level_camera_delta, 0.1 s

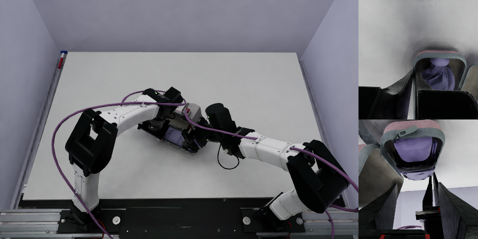R 46 859 448, -73 56 40, -49 -1 -87, 57. L -59 905 467, -20 97 16, 45 -5 89, 4. Camera 942, 2 86 52, 100 -2 0

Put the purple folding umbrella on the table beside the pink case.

R498497499501500501501 L498500500500499500496
